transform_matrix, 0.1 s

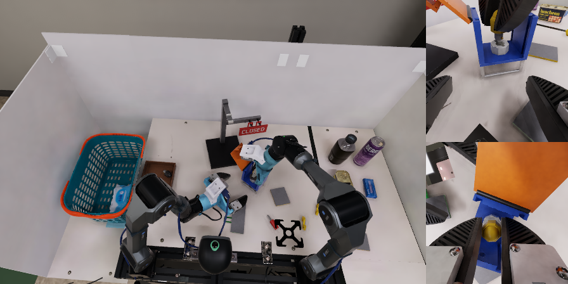R 319 -101 93, 7 26 -96, 96 -29 -1, 24. L 277 -31 40, 57 -75 -34, -80 -60 0, 96. Camera -142 44 952, 57 2 -82, 6 -100 1
right matrix: 0.286 0.956 0.068 0.319 0.921 -0.294 0.257 -0.101 0.266 -0.011 -0.964 0.093; gripper: 0.024
left matrix: 0.204 -0.798 0.568 0.277 -0.270 -0.603 -0.751 -0.031 0.941 0.000 -0.338 0.040; gripper: 0.096

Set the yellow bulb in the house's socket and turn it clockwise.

right matrix: 0.287 0.955 0.069 0.317 0.920 -0.295 0.258 -0.102 0.267 -0.010 -0.964 0.086; gripper: 0.000
left matrix: 0.204 -0.797 0.568 0.277 -0.269 -0.604 -0.750 -0.031 0.941 0.000 -0.338 0.040; gripper: 0.097
